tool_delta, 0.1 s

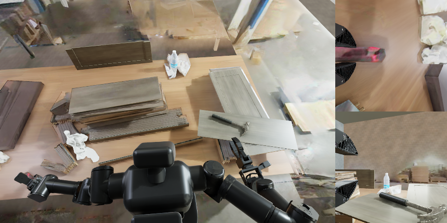R 369 1007 452, -27 0 96, 0 100 -1, 45. L -937 1266 295, -68 64 35, 45 0 89, 26. Camera 1289, -2 83 55, 100 2 0

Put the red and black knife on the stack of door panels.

R500500500500500500501 L498501500500500500474
